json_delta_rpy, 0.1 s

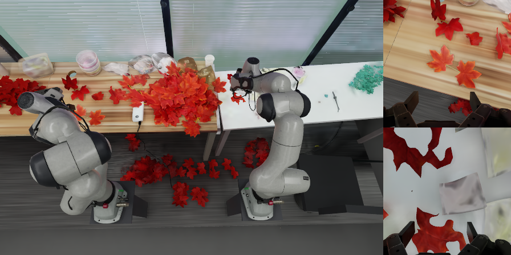R 678 -396 12, 0 0 -100, -18 -98 0, 87. L 417 657 247, 36 10 -93, 26 -97 0, 87. Camera -175 -14 1323, 41 -3 -91, -2 -100 2

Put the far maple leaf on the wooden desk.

{"left": {"grip": 1.00}}
